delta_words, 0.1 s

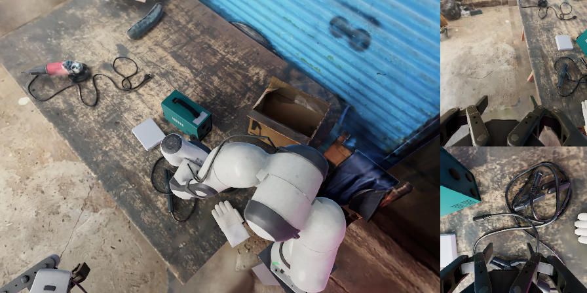R -137 1112 453, 5 98 17, 56 11 -82, 71. L -416 821 14, -29 88 38, 80 0 60, 85. Camera 1222, 0 90 44, 100 0 0

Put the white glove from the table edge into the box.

R right 25 up 5 near 28 tipnear 6 cw 2 open 1 L right 0 close 1
